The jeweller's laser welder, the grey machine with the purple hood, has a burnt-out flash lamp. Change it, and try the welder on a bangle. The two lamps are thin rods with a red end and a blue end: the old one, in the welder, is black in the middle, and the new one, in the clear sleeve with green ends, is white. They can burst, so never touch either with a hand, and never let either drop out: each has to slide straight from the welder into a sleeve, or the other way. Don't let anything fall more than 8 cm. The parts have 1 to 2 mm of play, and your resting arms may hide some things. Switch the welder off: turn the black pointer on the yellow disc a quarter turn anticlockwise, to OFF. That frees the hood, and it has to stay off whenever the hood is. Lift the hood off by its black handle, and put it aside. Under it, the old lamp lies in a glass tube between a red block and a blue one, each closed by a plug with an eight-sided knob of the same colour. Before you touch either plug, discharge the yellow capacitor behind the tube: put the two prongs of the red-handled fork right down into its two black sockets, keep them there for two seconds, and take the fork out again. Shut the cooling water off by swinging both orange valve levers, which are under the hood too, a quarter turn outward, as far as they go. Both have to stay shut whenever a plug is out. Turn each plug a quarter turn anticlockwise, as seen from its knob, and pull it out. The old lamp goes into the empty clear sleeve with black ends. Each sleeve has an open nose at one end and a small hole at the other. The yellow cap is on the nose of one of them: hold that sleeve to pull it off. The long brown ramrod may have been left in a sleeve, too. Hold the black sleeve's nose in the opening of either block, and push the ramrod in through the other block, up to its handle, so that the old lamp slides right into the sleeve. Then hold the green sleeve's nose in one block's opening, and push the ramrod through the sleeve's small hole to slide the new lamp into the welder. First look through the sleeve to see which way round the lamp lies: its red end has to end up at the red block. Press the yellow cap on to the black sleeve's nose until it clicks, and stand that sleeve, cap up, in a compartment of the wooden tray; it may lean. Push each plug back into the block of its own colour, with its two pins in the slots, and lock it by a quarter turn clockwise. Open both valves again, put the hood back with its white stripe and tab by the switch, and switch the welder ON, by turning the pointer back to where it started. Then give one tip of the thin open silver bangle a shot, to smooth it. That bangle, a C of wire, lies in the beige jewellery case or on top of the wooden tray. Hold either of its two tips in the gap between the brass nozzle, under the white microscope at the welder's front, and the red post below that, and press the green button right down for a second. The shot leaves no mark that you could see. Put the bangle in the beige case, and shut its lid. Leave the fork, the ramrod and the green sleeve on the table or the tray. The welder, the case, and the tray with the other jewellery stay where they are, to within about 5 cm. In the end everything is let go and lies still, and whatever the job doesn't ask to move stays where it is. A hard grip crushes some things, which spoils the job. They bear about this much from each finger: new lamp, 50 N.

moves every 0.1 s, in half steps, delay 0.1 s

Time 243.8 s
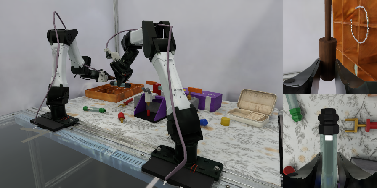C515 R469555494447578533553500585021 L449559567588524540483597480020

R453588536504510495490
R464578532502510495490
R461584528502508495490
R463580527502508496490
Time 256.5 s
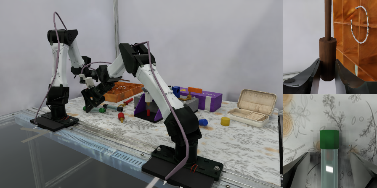C515 R429586491426563524531499595057 L449559567589523540484597480020

R503510497
R503510497
R503510497
R503510497
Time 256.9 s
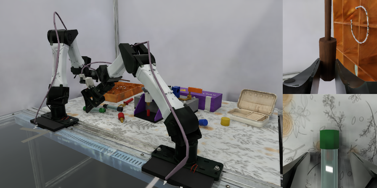C515 R429586491426563524531499595057 L449559567589523540484597480020

R505512498497500497479
R508514497497500497479
R507514499497500497484
R506514496
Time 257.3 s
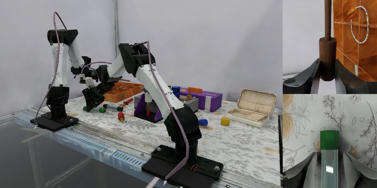C515 R429586491426562524531500595038 L449559567589523540484597480020

R506514496
R506514496
R506514496
R506514496
R506514496
R506514496
R504514495
R505514494
R506514496
R506514496
R506514496
R504516495
R506518496
R506520496497500497493
R505522498497500497493
R505522498497500497495
R506522496
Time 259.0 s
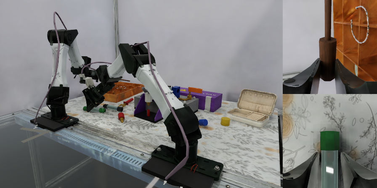C515 R428586491425562524530500595031 L449559567589523540484597480020

R506522496498500495469
R506522496498500495469
R506522496498500495480
R508522497496500494480
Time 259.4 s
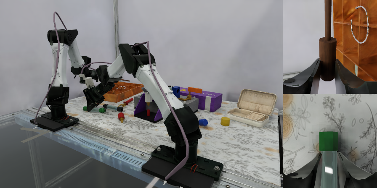C515 R428586491425562524530500595021 L449559567589523540484597480020

R508522497496500494480
R508522497496500494490
R509522495496500494490
R509522495496500494490
R509522495496500494490
R509522495496500494490
R509522495496500494490
R509522495496500494490
R509522495496500494490
R509522495496500494490
R509522495496500494490
R509522495496500494490
R509522495496500494490
R509522495496500494490
R506502496
R506480496497500497490
R503460497
R503440497498500499490
R501420498
R497402503505500504490
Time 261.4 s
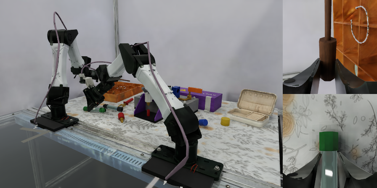C515 R429586490426564522531502595021 L449559567589523540484597480020

R493404506506500505490
R489406510512498508490
R489406515513498510490
R487406518515500511490
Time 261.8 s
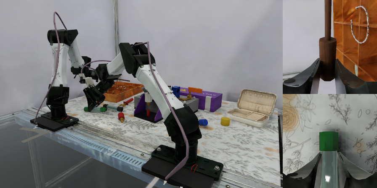C515 R430586488429567520531505595021 L449559567589523540484597480020

R509396533519504511490
R531384547522508510490
R552376559525512509490
R551376556525510509490
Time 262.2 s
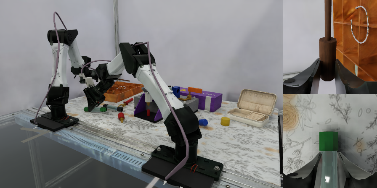C515 R431586489429568520532505595021 L449559567589523540484597480020

R565368565529512509490
R540368553530508511490
R541362554533508510490
R522360547532504512490
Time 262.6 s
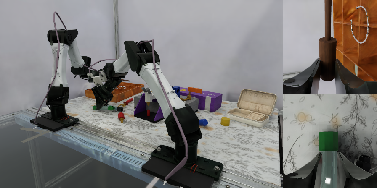C515 R441586494433570525538505592021 L449559567589523540484597480020

R511362543531500514490
R527360552532504512490
R521362547532502512490
R513362543532502512490
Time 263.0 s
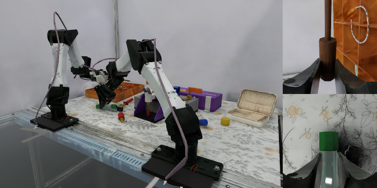C515 R445585496434571527540503591021 L449559567589523540484597480020

R504362539533500515490
R522356549534504513490
R520358548534502513490
R518360548534502513490
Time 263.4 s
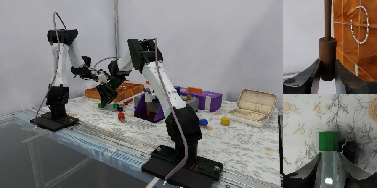C515 R447583497435571528542502591021 L449559567589523540484597480020

R511364543534502513490
R528360550534504511490
R522360547534504511490
R519362546534502513490
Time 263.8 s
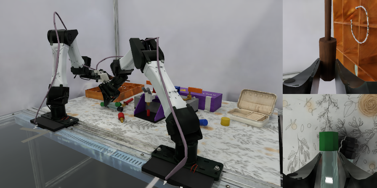C515 R450582499436571530543501590021 L449559567589523540484597480020

R537360554534506511490
R527364547533504510490
R546358558535508509490
R534360551533506509490
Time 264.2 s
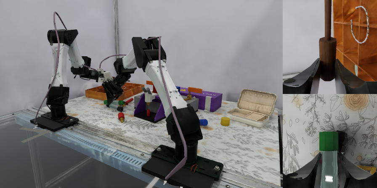C515 R455581502437570534546499589021 L449559567589523540484597480020

R524362544533502510490
R536356551533506509490
R525356546535502509490
R520356544535502509490
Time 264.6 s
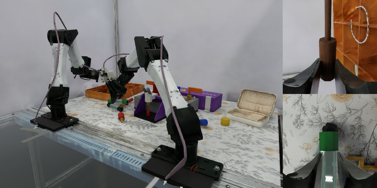C515 R459580504439571536549498587021 L449559567589523540484597480020

R511358543534500511490
R502358538534500511490
R497358536534498511490
R497358536534498513490
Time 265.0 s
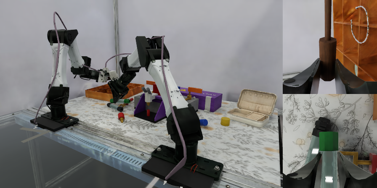C515 R462580505440571537550497587021 L449559567589523540484597480020

R495356535534498513490
R495356535534498513490
R495356535534498513490
R494356537534498513490
R494356537535498514490
R494356537535498514490
R494356537535498514490
R500500500500500500490
hold
R499496502
R499488502
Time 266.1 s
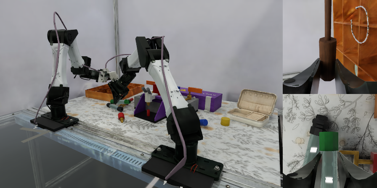C515 R462582505441572536550498587021 L449559567589523540484597480020

R496474505505498502490
R493458510509498504490
R492450514513498506490
R492450514513498506490
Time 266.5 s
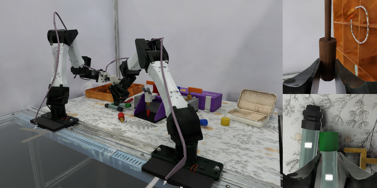C515 R463586504443575533550500586021 L449559567589523540484597480020

R493434515513498506490
R493418515513498506490
R494400513513500506490
R492384512515500507490
R491364516520504509490
R491344520528506511490
R489346524530506511490
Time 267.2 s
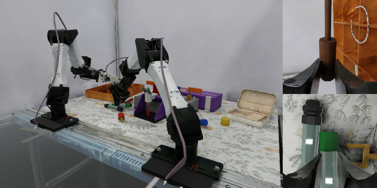C515 R464586502445577531551502586021 L449559567589523540484597480020

R488348527531504514490
R486362527529502513490
R486354522531504514490
R488338521535508514490
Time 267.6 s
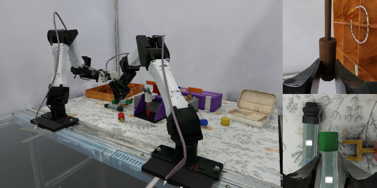C515 R465581503445576534553500585021 L449559567589523540484597480020

R486340520535508514490
R482342525535506516490
R480354530535502516490
R482350529536506516490
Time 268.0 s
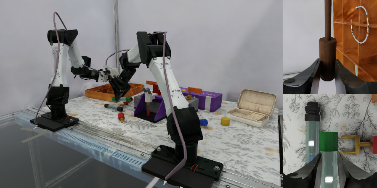C515 R465576502447576537556498583021 L449559567589523540484597480020

R484356530535504516490
R483356528535504516490
R481358529536502516490
R481340529541504516490
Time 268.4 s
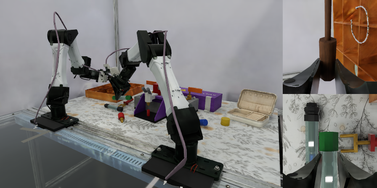C515 R466574502448576539557497582021 L449559567589523540484597480020

R481344527538504517490
R481348529538504517490
R481354529536502516490
R483342528540504518490
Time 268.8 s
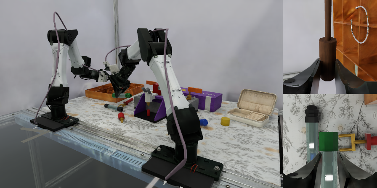C515 R465571502448575542558495581021 L449559567589523540484597480020

R484348526538504517490
R482350525536504516490
R481354527536502516490
R481338527540504518490
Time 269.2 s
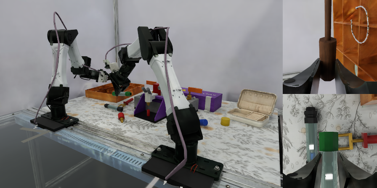C515 R466568502449574544560493580021 L449559567589523540484597480020

R483342528540504518490
R483342528540504518490
R482348525538502517490
R483360523536500516490
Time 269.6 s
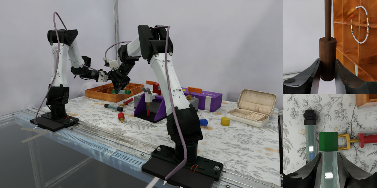C515 R465565502450573547561492579021 L449559567589523540484597480020

R484370521533500515490
R484372521533500515490
R484372521532500517490
R484372521532500517490
R484372521532500517490
R484372521532500517490
R484372521532500517490
R484370521532498517490
R484376521533498515490
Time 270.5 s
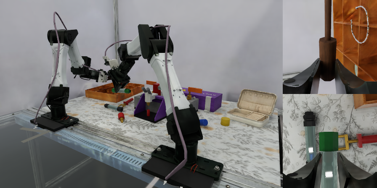C515 R465563503450571548562491578021 L449559567589523540484597480020

R487388518529498513490
R488410517524498511490
R490426513520498509490
R491430511518498508490
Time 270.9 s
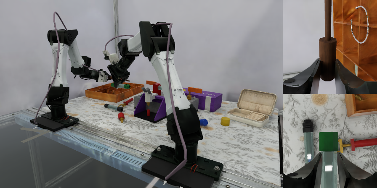C515 R464557504448567552562488577021 L449559567589523540484597480020

R491430511518498508490
R491430511518498508490
R491430511518498508490
R491430511518498508490
R491434509516498507490
R491442509515498507490
R494460508511498505490
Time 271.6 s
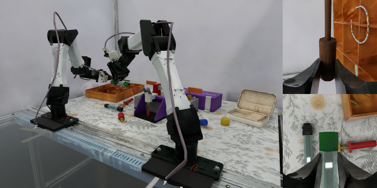C515 R464552505447564555562486577021 L449559567589523540484597480020

R495480506505500502490
R498492505
R497492503
R498492504
R498492504
R498492505
R498492504
R498492504
R498492504
R498492504
R498492504
R532496536506502496490
R611506603518508484490
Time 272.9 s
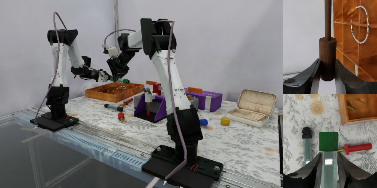C515 R463549505446562557562484577021 L449559567589523540484597480020

R695520656524514471490
R684550636515514472490
R680594606501514468490
R598606540487504475490
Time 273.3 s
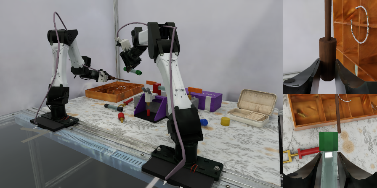C515 R485540525454553572568468566021 L449559567589523540484597480020

R524582511489494482490
R495560498490490489490
R495550498491492491490
R501550498490496493490
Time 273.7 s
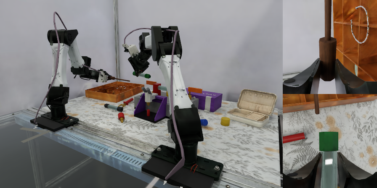C515 R493546528459556572566464566021 L449559567589523540484597480020

R503550497489496495490
R503554497487496494490
R503556497487496494490
R503556497487496494490
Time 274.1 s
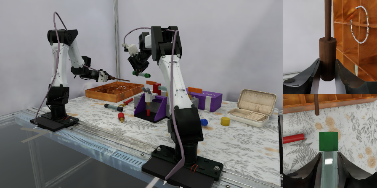C515 R493545529459556572566464566021 L449559567589523540484597480020

R503558497487498494490
R503560497487498494490
R503560497487498494490
R503560497487498494490
R503560497487498494490
R500500500500500500490
R500500500
hold
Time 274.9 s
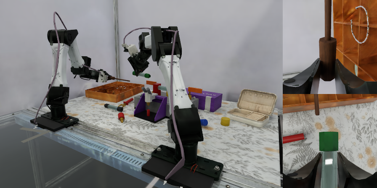C515 R493546529459556572565464566021 L449559567589523540484597480020

hold
hold
R500498500
R500500500
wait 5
R500512500498500499490
R501522498
R501532498496498498490
R502542496
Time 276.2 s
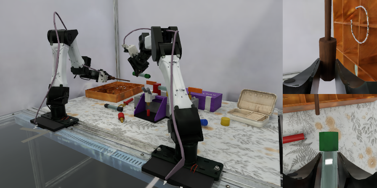C515 R493547529459557571565464566021 L449559567589523540484597480020

R503538499496498498490
R502538501
R501534503499498497490
R503538503
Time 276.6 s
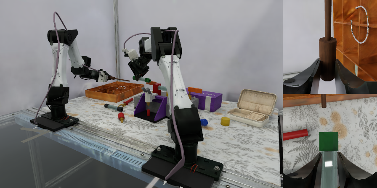C515 R493553528459559570565465567021 L449559567589523540484597480020

R504538502497496497490
R504540500
R508534497
R511534494
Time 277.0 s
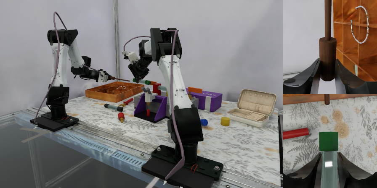C515 R493556528459559569564465568021 L449559567589523540484597480020

R513526491
R510512492
R514500493
R516490494
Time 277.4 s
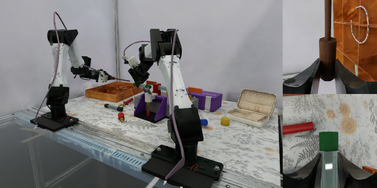C515 R493563526460562567563466569021 L449559567589523540484597480020

R518480495
R520472494505498502490
R519464497507498503490
R515462500507498503490
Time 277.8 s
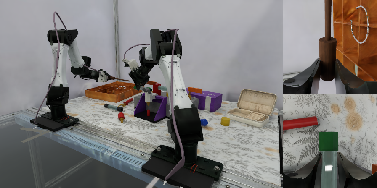C515 R494566524460564566563467570021 L449559567589523540484597480020

R513464501507498503490
R511468500505498502490
R511472500505498502490
R511472500505498502490
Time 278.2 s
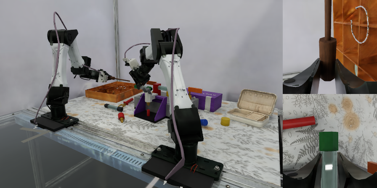C515 R495565524460563567563466570021 L449559567589523540484597480020

R511472500505498502490
R511472500505498504490
R511472500505498504490
R509472500
R507478499
R505482498
R505484498
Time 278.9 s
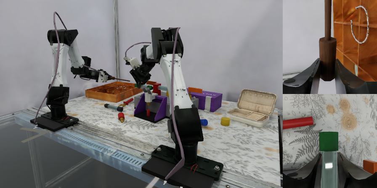C515 R496563524459562568563466569021 L449559567589523540484597480020

R504484500
R504484500
R504484500
R504486500
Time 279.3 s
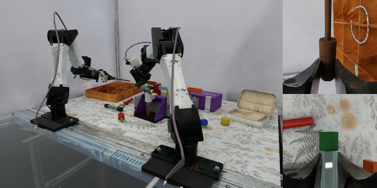C515 R496563524459561568563466569021 L449559567589523540484597480020

R504486500
R504488500
R504488500
R503492499
hold
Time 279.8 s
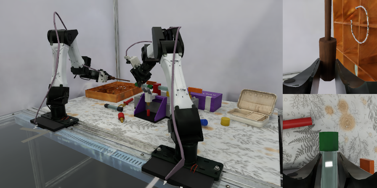C515 R496561524459560568563466569021 L449559567589523540484597480020

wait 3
R506500496
R510500493
R515500491498502499490
R519498493
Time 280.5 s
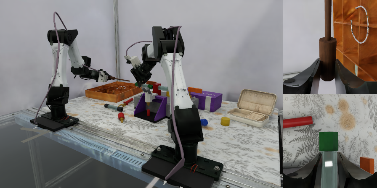C515 R497561524458561568563466570021 L449559567589523540484597480020

R519496493
R517498492
R515500491
R512500492
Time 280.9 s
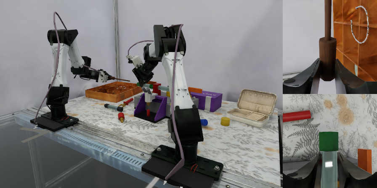C515 R499561522459561568564466569021 L449559567589523540484597480020

R511502490
R511502490
R509502491
R510504493
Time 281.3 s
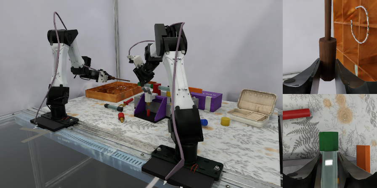C515 R500560522458560568563465569021 L449559567589523540484597480020

R510504493496504500490
R510506493494504499490
R510506493494504499490
R510506493494504499490
R510506493494504499490
R510504493494504499490
R510504493494504499490
R510506493494504499490
R510506493494504499490
R510506493494504499490
R510504493495504498490
R510506493494504499490 L517492486505500498490
R510504493496504500490 L535486472510498498490
R510506493494504499490 L544492461508498497490
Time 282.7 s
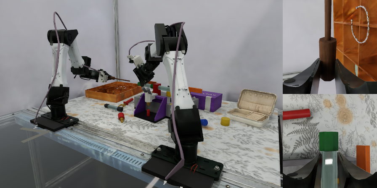C515 R500560521458559568563465569021 L449559567589523540484597481020

R510506493494504499490 L548492458505496498490
R510504493495504498490 L539482467506496496490
R510506493495504498490 L520476485508494497490
R510504493496504500490 L514478489506494496490
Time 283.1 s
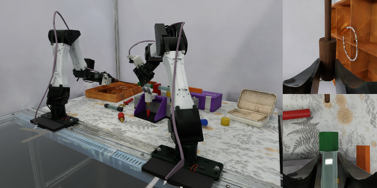C515 R500560521458559568563465569021 L456562560589524539483597480020

R510506493494504499490 L512482488505494498490
R510506493494504499490 L516486483503496497490
R510506493495504498490 L519484482
R510504493496504498490 L517482486505496498490
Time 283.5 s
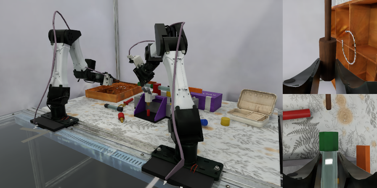C515 R500560521458559568563465569021 L458563558588524540484596479020

R510504493495504498490 L516480485505496498490
R510506493495504498490 L516480485505496498490
R510504493496504498490 L512480488506498496490
R510506493494504499490 L508478493506498496490
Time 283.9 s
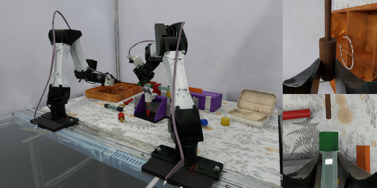C515 R500560521458559568563465569021 L460563557588524541483596478020

R510506493494504499490 L504480495506498496490
R510504493496504498490 L504482495505498498490
R510504493496504498490 L504482495505498498490
R510504493496504498490 L504482495
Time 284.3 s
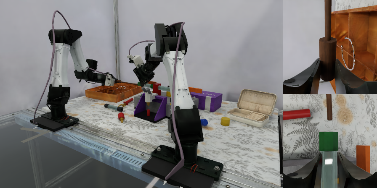C515 R500560521458559568563465569021 L460563557588524541484596479020

R510506493495504498490 L504482495
R510506493495504498490 L505482494
R510506493495504498490 L505482494
R510504493496504498490 L505482494
R510504493496504500490 L505482494
R510506493496504498490 L505482494
R510506493496504498490 L504484495
R510506493496504498490 L501486498
